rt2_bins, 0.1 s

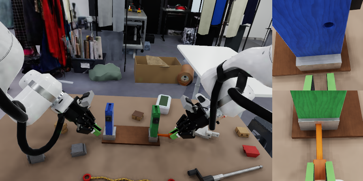R 512 -183 31, 1 71 -70, 100 0 1, 16. L 515 145 31, 0 -71 -70, -100 0 0, 20. Camera -115 16 593, 87 -3 -49, -1 -100 6

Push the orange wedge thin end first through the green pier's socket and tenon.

0 128 128 128 128 128 128 255 128 128 128 128 128 128 197
